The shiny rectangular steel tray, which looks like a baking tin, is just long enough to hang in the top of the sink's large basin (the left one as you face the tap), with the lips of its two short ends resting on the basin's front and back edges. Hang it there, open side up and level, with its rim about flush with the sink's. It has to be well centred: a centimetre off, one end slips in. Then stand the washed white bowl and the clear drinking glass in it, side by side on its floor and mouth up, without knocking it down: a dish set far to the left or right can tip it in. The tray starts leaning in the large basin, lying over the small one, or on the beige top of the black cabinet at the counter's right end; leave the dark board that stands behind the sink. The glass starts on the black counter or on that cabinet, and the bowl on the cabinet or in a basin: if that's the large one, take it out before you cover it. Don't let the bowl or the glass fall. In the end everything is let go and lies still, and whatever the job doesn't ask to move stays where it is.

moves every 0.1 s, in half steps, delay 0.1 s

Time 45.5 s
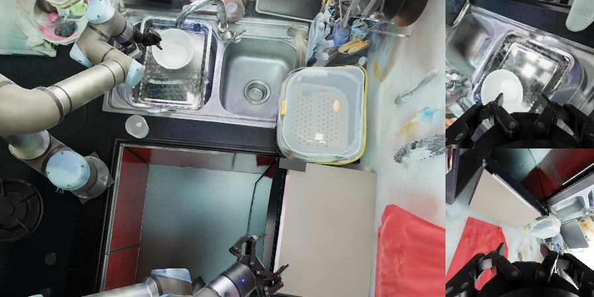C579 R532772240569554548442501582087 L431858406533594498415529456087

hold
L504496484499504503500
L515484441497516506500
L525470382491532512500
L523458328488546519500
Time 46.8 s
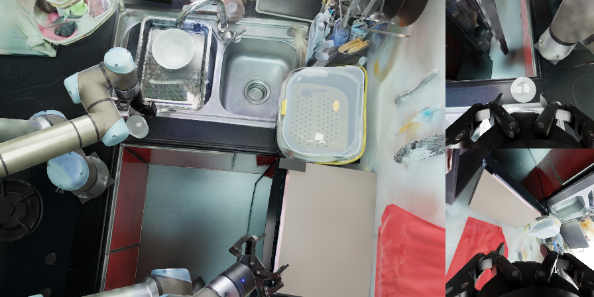C579 R532772240569554548442501582087 L423846342496596473401501516087

hold
hold
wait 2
L499510498
L496522498
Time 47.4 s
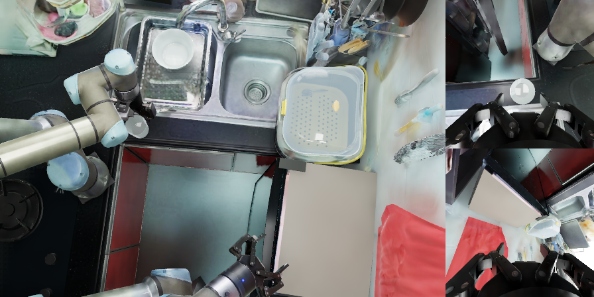C579 R532772240569554548442501582087 L422846341496596473402500517087

L494530494
L494528494
L494524494
L495522496
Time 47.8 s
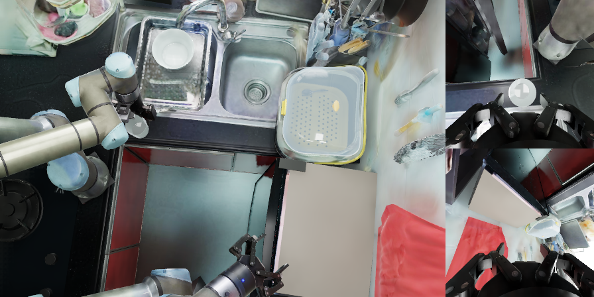C579 R532772240569554548442501582087 L422850340496596473402500517087

L495516496
L497516495
L497514495
L497516495
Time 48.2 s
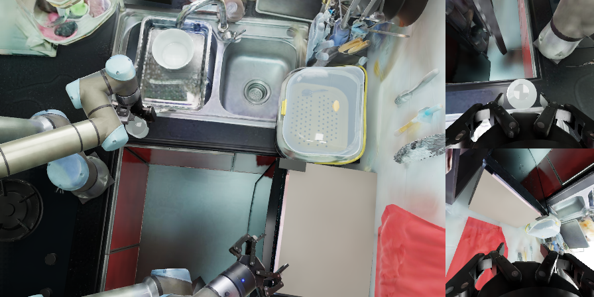C579 R532772240569554548442501582087 L421853340496596473402500517087

L497514495
L497514495
L500512496
L498510497
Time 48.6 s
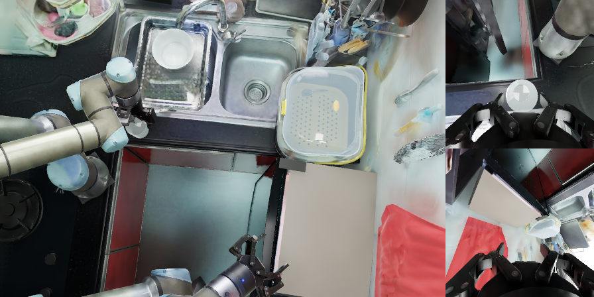C579 R532772240569554548442501582087 L421856339496596473402500517087

L498508497
L498508497
L498508497
L498508497
